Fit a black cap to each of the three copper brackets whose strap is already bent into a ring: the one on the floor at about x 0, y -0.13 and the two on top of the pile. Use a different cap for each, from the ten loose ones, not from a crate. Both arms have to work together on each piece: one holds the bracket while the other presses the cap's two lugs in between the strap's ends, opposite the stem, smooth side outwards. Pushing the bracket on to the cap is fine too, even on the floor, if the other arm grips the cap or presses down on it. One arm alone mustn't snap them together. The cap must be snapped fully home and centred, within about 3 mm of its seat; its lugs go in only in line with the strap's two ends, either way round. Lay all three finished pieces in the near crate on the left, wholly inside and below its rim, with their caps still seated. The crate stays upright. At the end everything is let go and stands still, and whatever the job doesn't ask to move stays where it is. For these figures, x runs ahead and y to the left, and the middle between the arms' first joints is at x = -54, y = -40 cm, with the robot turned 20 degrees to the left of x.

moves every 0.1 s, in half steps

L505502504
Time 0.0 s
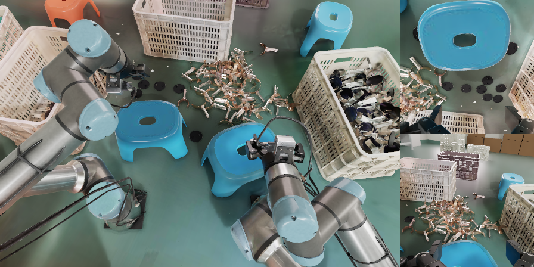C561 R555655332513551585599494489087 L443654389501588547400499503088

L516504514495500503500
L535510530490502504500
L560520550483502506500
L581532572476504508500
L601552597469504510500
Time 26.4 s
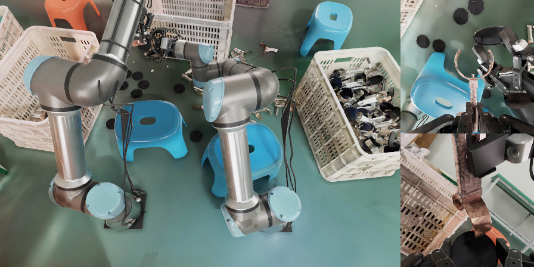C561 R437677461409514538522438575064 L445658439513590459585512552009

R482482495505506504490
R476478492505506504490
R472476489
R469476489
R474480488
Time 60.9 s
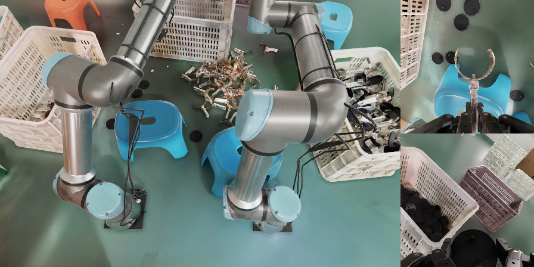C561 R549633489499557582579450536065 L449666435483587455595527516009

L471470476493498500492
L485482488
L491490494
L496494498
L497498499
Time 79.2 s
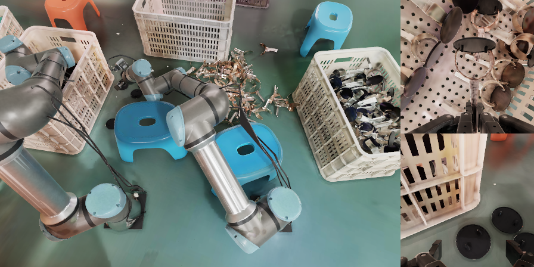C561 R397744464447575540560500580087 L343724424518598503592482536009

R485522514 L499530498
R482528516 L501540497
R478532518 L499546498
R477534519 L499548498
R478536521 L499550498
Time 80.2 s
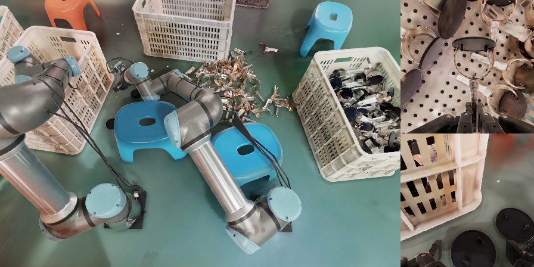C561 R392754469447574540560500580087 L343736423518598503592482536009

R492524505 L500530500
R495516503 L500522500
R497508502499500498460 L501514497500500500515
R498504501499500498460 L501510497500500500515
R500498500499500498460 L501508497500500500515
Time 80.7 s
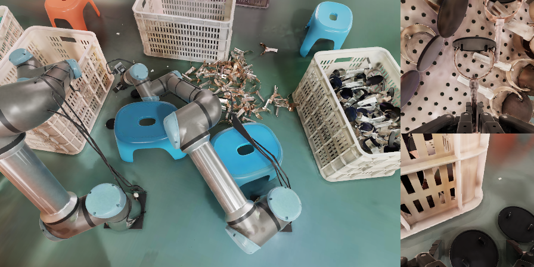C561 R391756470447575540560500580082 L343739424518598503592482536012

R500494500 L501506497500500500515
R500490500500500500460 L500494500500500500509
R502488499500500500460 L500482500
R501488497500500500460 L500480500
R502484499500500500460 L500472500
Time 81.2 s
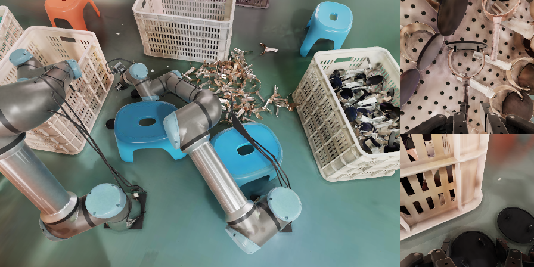C561 R391755470447575540560500580065 L343739423518598503592482536024

R502482499 L498466501
R500480500 L498466501
R500480500 L499466503
R500480500 L499468503
R500476500 L499462503
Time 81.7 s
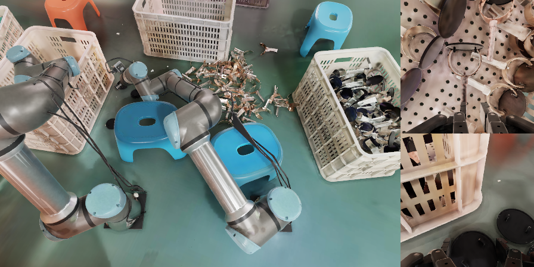C561 R391754470447575540560500580065 L343735423518598503592482536024

R500472500 L499456503
R500470500 L498452501
R500472500 L498460501
R500476500 L498470501
R500480500 L498480501
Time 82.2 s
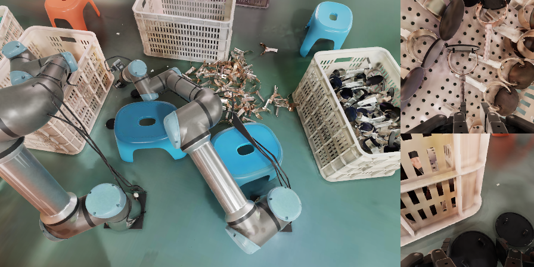C561 R391751470447575540560500580065 L343730423518598503592482536024

R500482500 L498488501
R500482500 L498492501
R500482500 L498496501
R500482500
R500482500
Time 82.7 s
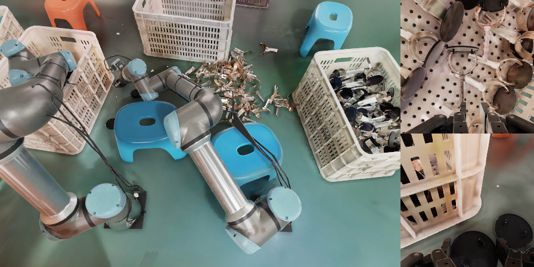C561 R391750470447575540560500580065 L343728423518598503592482536024

R500484500
R500486500
R500488500
R500490500
R500492500
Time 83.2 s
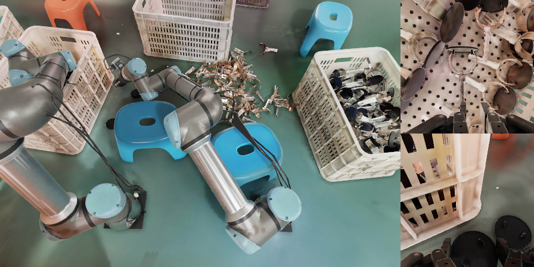C561 R391748470447575540560500580065 L342728423518598503592482536024

R502494499
hold
hold
hold
hold
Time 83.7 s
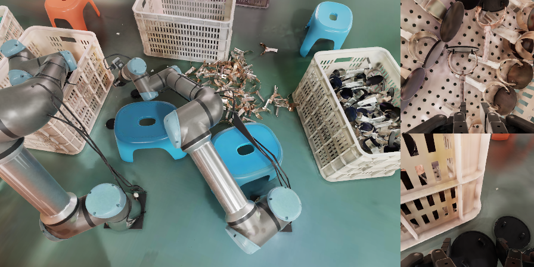C561 R391748469447575540560500580065 L343728423518598503592482536024

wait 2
R516494511
R559470538501510497490
R629434575500520493490
R717392609499534487490
R695404597500530488490
R768376608499540484490
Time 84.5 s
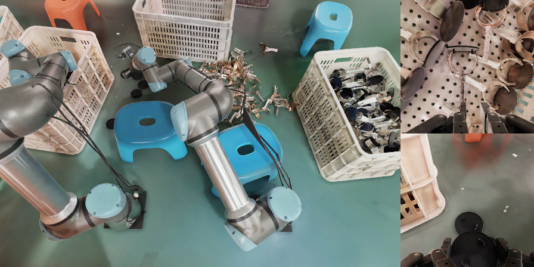C561 R411738481455577545568497573065 L343729423518598503592482536024

R709406577500530488490
R787376582497542483490
R727404556497532488490
R813374551497544483490
R747402532498536485490
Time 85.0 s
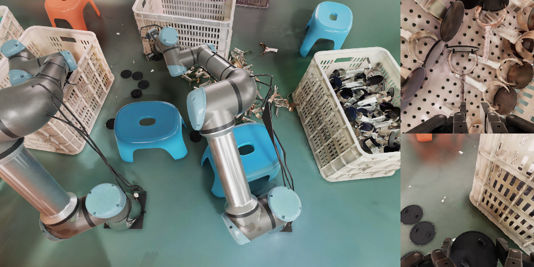C561 R449721492470580552581492559065 L343729423518598503592482536024

R831376516496548482490
R757406504498536485490
R695432498498528489490
R759414472496536486490
R702436475495528489490
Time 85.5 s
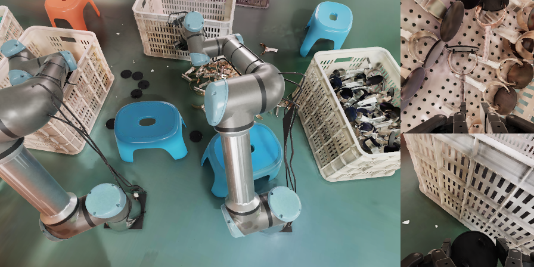C561 R488706493486582555589487543065 L343729423518598503592482536024

R794410441494542483490
R731430447494534487490
R792416409493544481490
R722438422493534485490
R762432387492542484490
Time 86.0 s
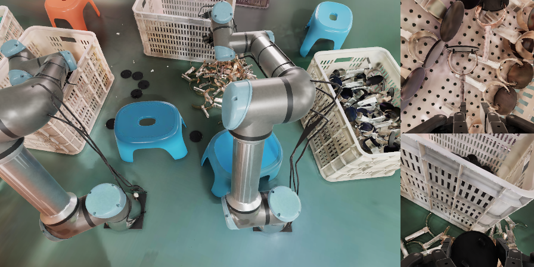C561 R523695485502584554595481526065 L343729423518598503592482536024

R695450408494532487490
R720448381491536486490
R720452365491538486490
R673464389493530488490
R655470389494528490490
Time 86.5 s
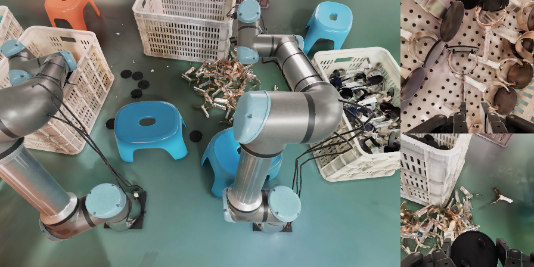C561 R556687468518585549596475509065 L343728423518598503592482536024

R615480412495522492490
R578488437496516493490
R548494460498510497490
R527498479
R512500490
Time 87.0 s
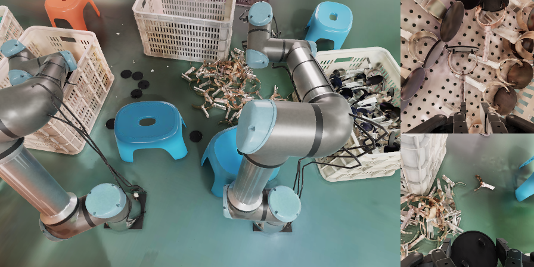C561 R570684458525585546596472501065 L343728423518598503592482536024

R506500494
R503500498
hold
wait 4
L504486514
L512444549505504504500
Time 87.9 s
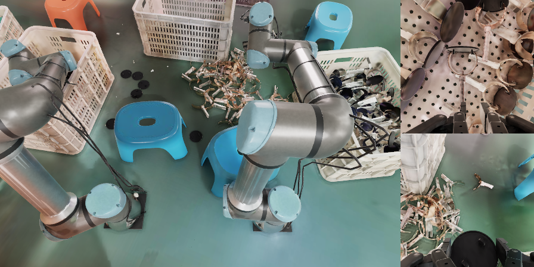C561 R571684457525586545596471500065 L343728424518598503592482536024

L529384595511508507500
L550318641517512513500
L546338622516510511500
L567296637520514513500
L584268638525514513500
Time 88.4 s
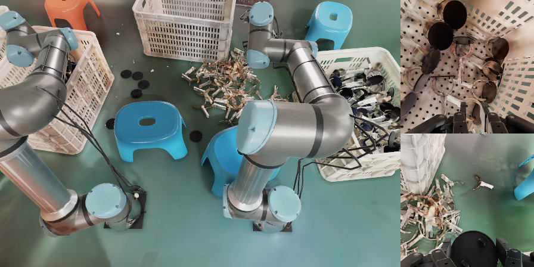C561 R571684457525585545596471500065 L349705441513599510594485530024

L572308608520512509500
L585292602521512511500
L586304585520512509500
L576332568517510508500
L556378545512508504500
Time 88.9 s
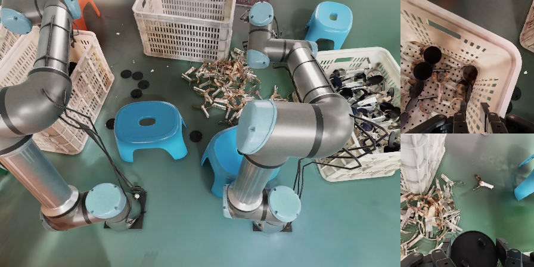C561 R571684457525585545596471500065 L361676457509598520597487522024

L536424527507504503500
L520460513
L510480505
L506492501
hold
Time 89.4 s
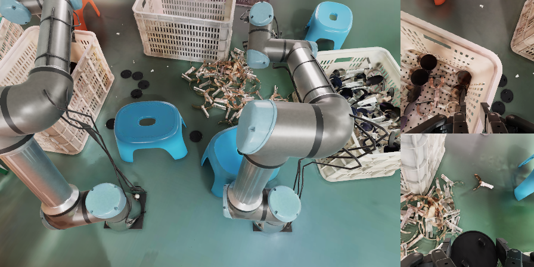C561 R571684457525585545596471500065 L364668459508597522597487521024

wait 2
L514506510500502500500
L549522537500506500500
L611548575499510503500
L687580617499518506500
L668572602498516504500
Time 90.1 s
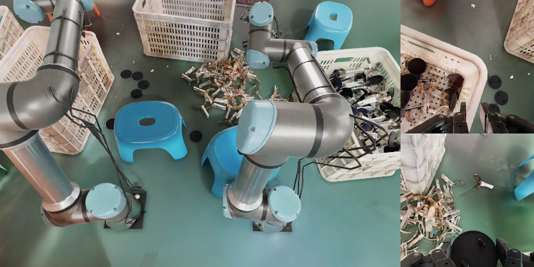C561 R571684457525585545596471500065 L375672466508597522598488517024

L733596623497520507500
L682574591499516506500
L757602605499520506500
L704580577499516506500
L790610585500522507500
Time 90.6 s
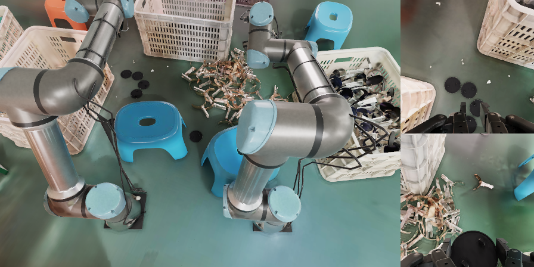C561 R571684457525585545596471500065 L408685482507598520599491508024

L730588561500516504500
L815618558501522506500
L746594539500518504500
L686572525500514504500
L752596514501518506500
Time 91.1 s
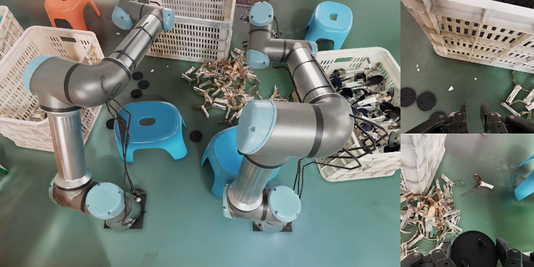C561 R571684457525585545596471500065 L446698490506598520600494498024

L698576508500514504500
L794610490503520505500
L733588488502516503500
L797612462503520505500
L727588466503516505500
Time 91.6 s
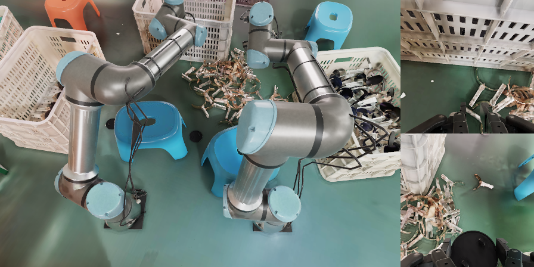C561 R571684457525585545596471500065 L484712489506598521599497489024

L769604443503518505500
L701580452502514503500
L724590435504516502500
L713586430504516502500
L683576435504514502500
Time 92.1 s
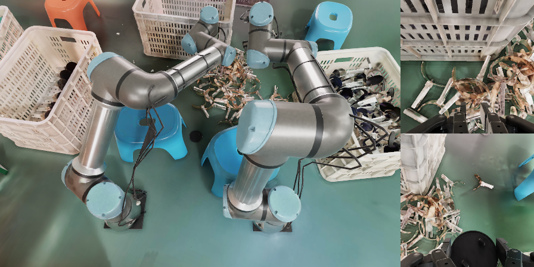C561 R571684457525585545596471500065 L518724480506597522598499481024

L632556450504510502500
L580538469
L542524483
L519516493
L508512497
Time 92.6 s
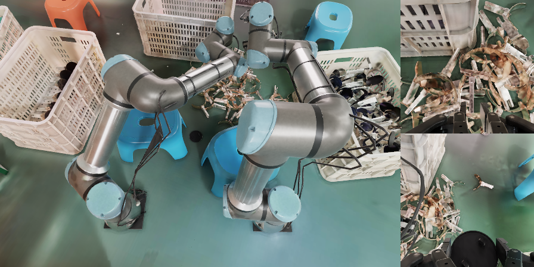C561 R571684457525585545596471500065 L531729476506597523597500477024

L502508499
L497506499
L496502500
L496502500
L496500500
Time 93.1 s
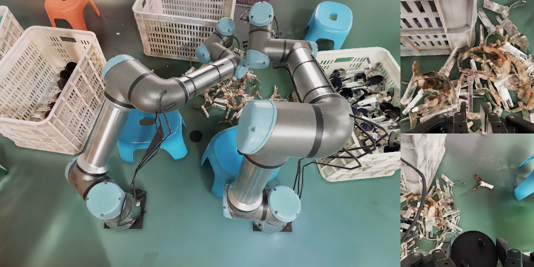C561 R571684457525585545596471500065 L532730475505597523597500477024

hold
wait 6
L502506503
L504514507
L504526510
L506536513
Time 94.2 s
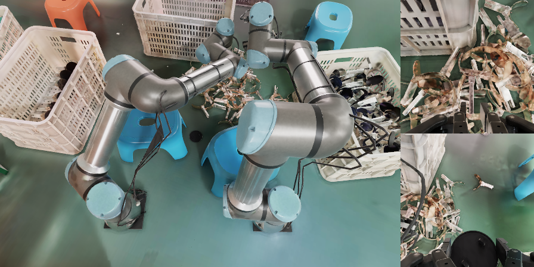C561 R571684457525585545596471500065 L532731476506597523597500477024

L506544513
L507546515
L504548514
L504548514
L504550514
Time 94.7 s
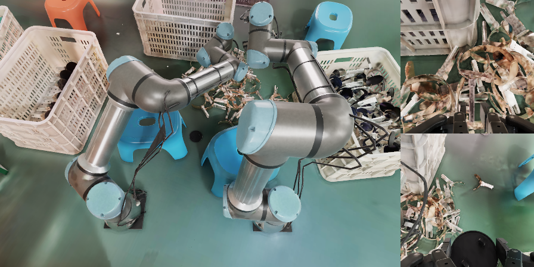C561 R571684457525585545596471500065 L532737478506597523597500477024

L504550514
L503548512
L500548512
L501536509
L501526506
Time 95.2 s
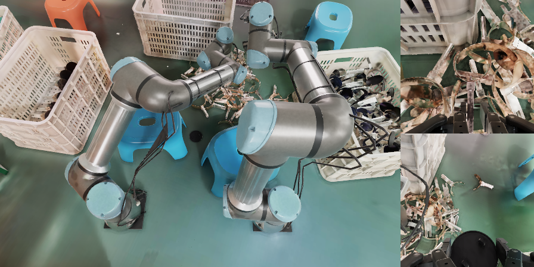C561 R571684457525585545596471500065 L533744479506597523597500477024

L500516504500498500477
L500512504500498500477
L501506502500498500477
L500506500
L500502496498500501488
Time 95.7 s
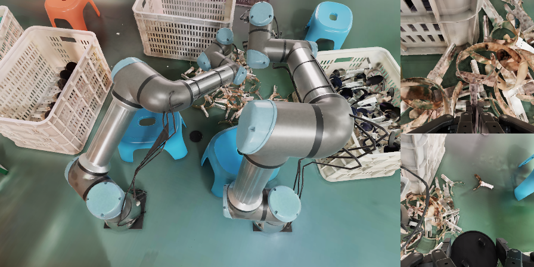C561 R571684457525585545596471500065 L533745480506597524597500478009

L500496496498500501492
L500488496498500501492
L500478496498500501492
L501468497
L501460497
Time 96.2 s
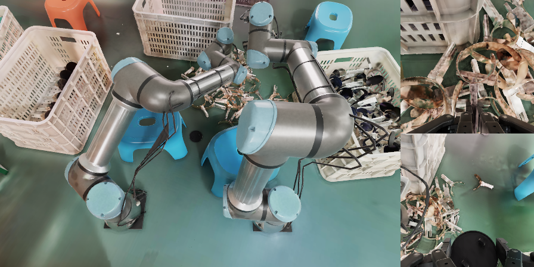C561 R571684457525585545596471500065 L532744480505597523597500478009

L501452497
L502448499
L502446499
L502446499
L502446499
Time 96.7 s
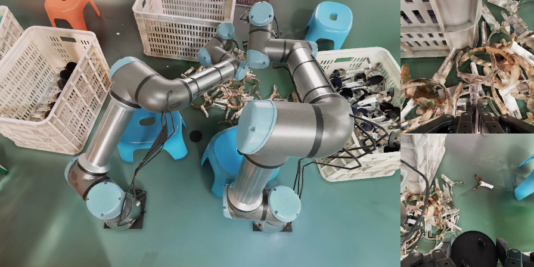C561 R571684457525585545596471500065 L533739480505597523597500478009

L502446499
L501446497
L501446497
L501448497
L501448497
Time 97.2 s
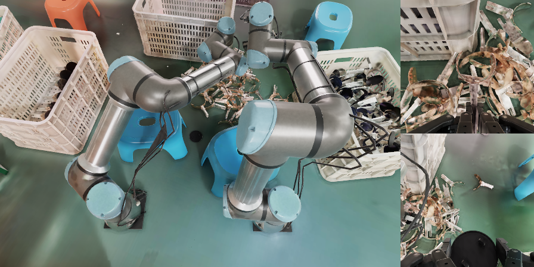C561 R571684457525585545596471500065 L533732480505597523597500478009

L502460499
L502468499
L502478499
L501482497
L501486497
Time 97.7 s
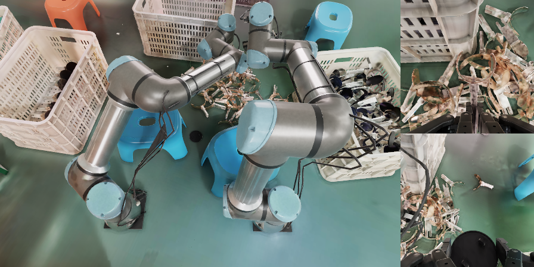C561 R571684457525585545596471500065 L533729480505597523597500478009

L501486497
L501488497
L501492497
hold
hold
